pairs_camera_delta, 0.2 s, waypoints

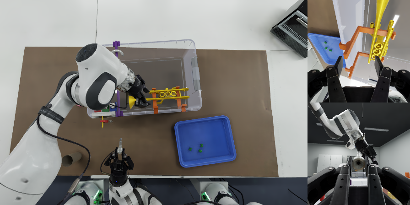R -148 213 628, 13 -90 -41, 99 15 -3, 27. L -28 -22 666, 44 33 83, -9 -91 41, 63. Camera 891, 1 -13 -99

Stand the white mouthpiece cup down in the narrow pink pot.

R: position x=+0 y=+0 z=+0 grip=-27 | L: position x=-32 y=+27 z=-27 rotation rx=-8.7 ry=+4.0 rz=+0.4 grip=-11
